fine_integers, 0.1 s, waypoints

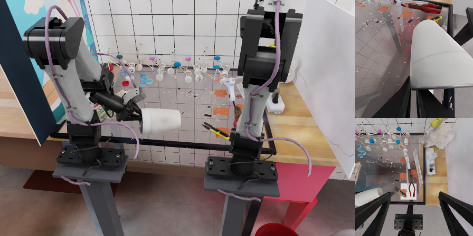R 277 -270 322, 48 1 -88, 1 -100 -1, 90. L 209 117 46, 21 -73 -64, -95 -32 4, 8. Camera -528 -109 635, 78 10 -62, 12 -99 -1
27676,-27000,32153,-30317,-188,-7784,8960,20880,11653,4646,20049,-14138,8927,807

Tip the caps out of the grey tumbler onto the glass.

27678,-26998,32159,-30315,-188,-7788,8960,21400,11519,5385,19688,-14260,9405,0
